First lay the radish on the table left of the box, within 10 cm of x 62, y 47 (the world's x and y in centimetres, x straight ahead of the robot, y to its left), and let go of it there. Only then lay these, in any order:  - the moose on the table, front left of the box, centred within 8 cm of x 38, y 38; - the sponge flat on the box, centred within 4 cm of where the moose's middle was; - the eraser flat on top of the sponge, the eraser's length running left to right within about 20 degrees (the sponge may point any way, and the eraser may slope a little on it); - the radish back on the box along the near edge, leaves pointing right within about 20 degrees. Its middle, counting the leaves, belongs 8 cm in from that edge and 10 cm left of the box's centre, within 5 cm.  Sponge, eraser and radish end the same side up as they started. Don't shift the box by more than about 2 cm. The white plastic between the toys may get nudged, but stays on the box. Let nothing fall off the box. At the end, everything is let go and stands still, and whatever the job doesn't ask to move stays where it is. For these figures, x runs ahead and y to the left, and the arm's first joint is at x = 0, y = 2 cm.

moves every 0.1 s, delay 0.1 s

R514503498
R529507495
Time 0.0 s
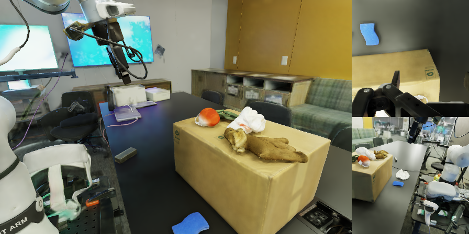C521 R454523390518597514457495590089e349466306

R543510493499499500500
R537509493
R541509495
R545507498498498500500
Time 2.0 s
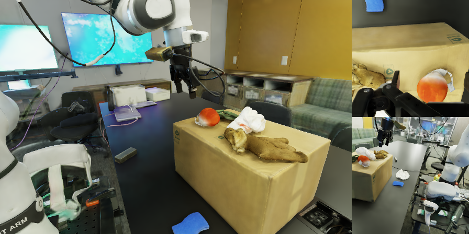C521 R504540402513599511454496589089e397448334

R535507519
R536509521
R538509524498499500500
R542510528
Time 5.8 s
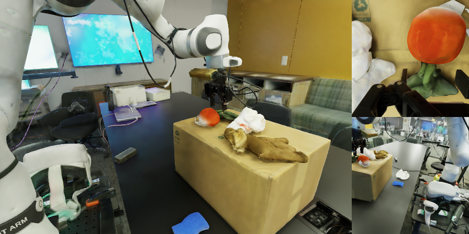C521 R539561429510599506451500587069e440466356

R505528499
R504517498
R502509497
R501503497
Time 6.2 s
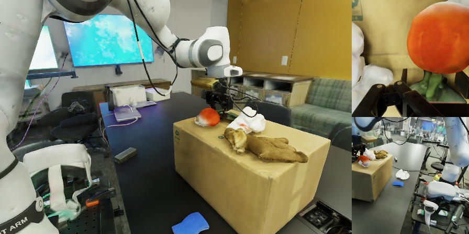C521 R540569430510599506450500587069e442469358

R501500497
R501500497501501498460
R501500496501501498460
R500500496501501498460
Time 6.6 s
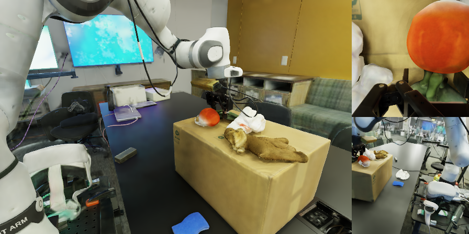C521 R541569430511599506451500587066e443469358

R498500496500500499460
R497499497500500500460
R496497498500500500462
R497498498500500500470
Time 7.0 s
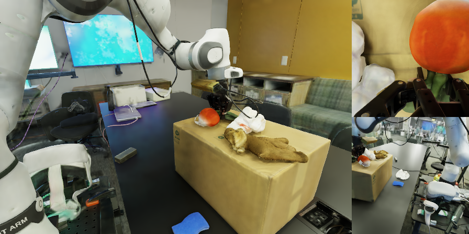C521 R541570429512599507451500587030e442469357

R498498499500500500470
R499499500500500500470
hold
hold
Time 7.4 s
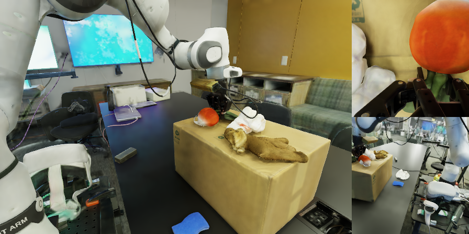C521 R541569429512599506451500587030e441468357

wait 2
R501491501
R501482501
R492466515
R483453528500502501490
R476457539500504502490
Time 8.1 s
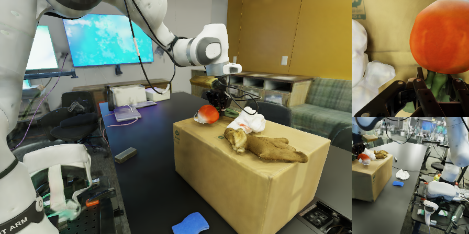C521 R540565430514599507451500587030e440467357

R474466543499505502490
R475477542499505502490
R484488530498504502490
R486495529498505502490
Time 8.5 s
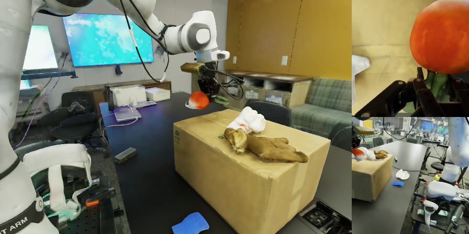C521 R531554443514599508455499589030e435465359

R486499531498506502490
R484502538498506502490
R488504533498505502490
R487509535498505502490
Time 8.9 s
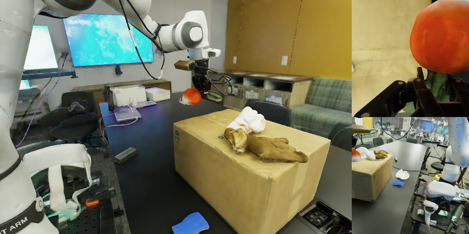C521 R525552452514599507460499592030e434466363

R487513535498506502490
R485515538498507501490
R489514532498505501490
R488518531498505501490
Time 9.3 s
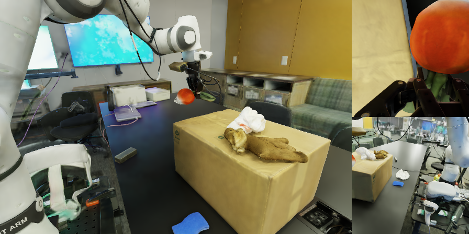C521 R518555462514599506465499594030e434469367

R488522530498506502490
R486526532498507501490
R490522527498505501490
R490526525499505501490
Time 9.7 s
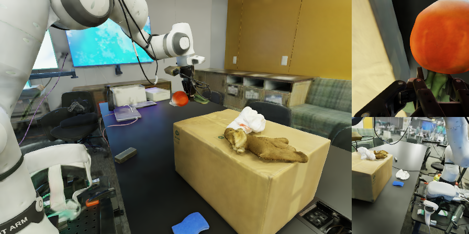C521 R513559469514599505470499595030e434472371

R490530525499506501490
R489535526499507500490
R494530523499505500490
R494534522500505499490
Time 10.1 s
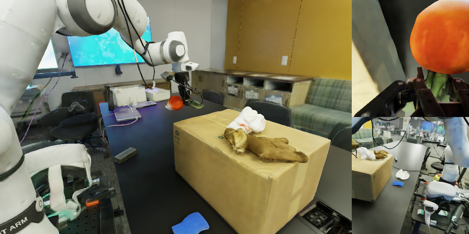C521 R506568476513599503476500597030e433476376

R494537520500506499490
R492542519500507499490
R494536516500505500490
R494539514500505500490
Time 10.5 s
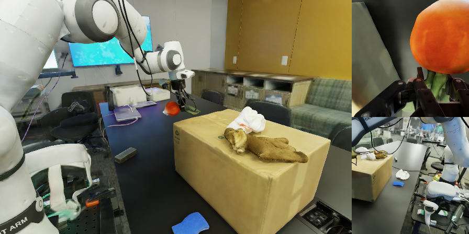C521 R501578481513599503481500598030e433480380

R495541511500506500490
R494546510500506499490
R495539508499505499490
R494542506499505499490
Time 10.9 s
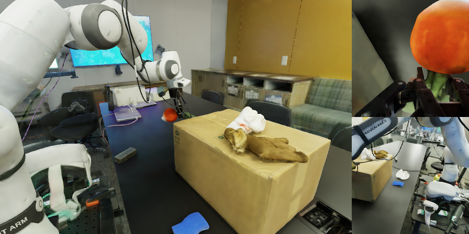C521 R498589484513599502487500599030e433484384

R495544504499506500490
R495548503500506500490
R497541502500505500490
R498544501500505500490
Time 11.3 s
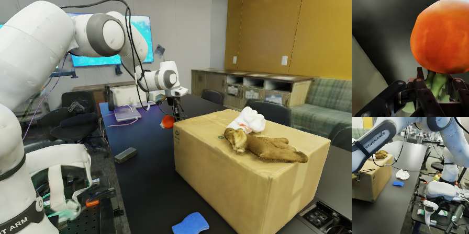C521 R495599485513599501492500600030e433488387

R498545500500505499490
R498550499499506499490
R498542500499504500490
R500543500499503500490
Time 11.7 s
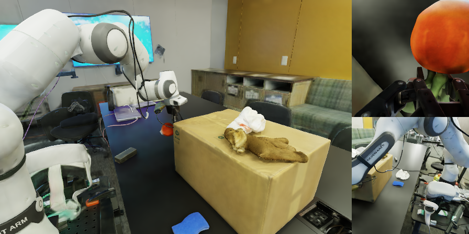C521 R493612484514599500498500600030e434494390

R504540501
R506538502500502499490
R507536503
R506532505
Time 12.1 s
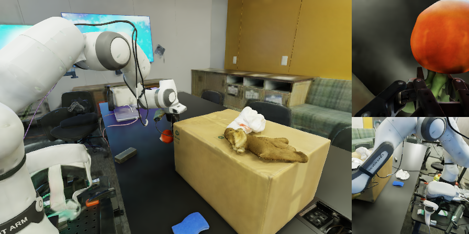C521 R493623482513599500500500600030e435499392

R506525506
R506521507
R507518507
R507517506
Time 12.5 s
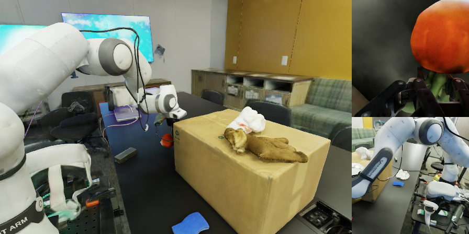C521 R493629482513599500500500600029e435503393

R507518506
R506518506
R506518506
R506516506
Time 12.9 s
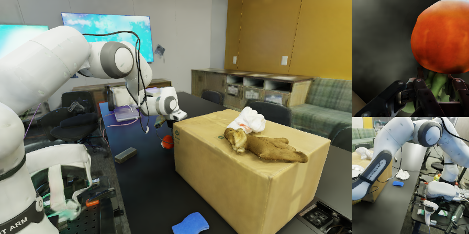C521 R494631482514599500500500600029e436505394

R506513505
R505511505
R505509505
R504508505
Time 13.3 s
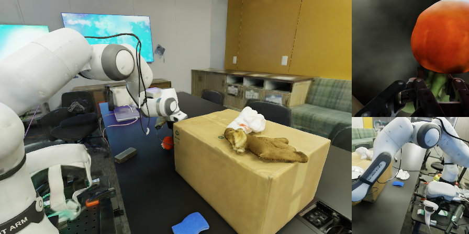C521 R494633483514599500500500600029e436507394

R504508505
R503508503
R502506502
R501503501
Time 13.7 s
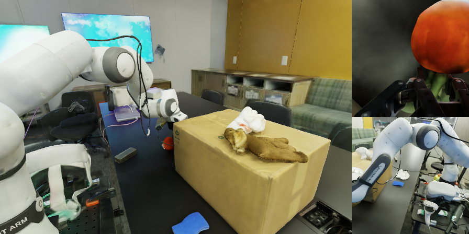C521 R495635484514599500500500600029e437508395

hold
hold
R499500498
R499500498
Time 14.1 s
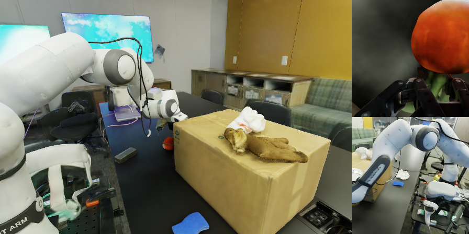C521 R495635484515599500500499600029e437510395

R499500498
R498500498
R499500498
hold
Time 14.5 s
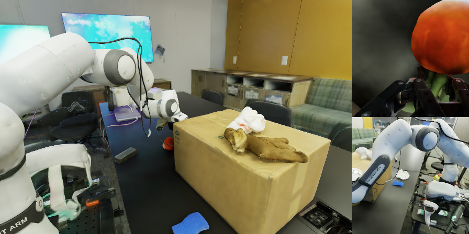C521 R495635484514599500501500600029e437510395

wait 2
R499499499500501501535
R499499499500501501535
R499499500500501501534
R499499501501500500526
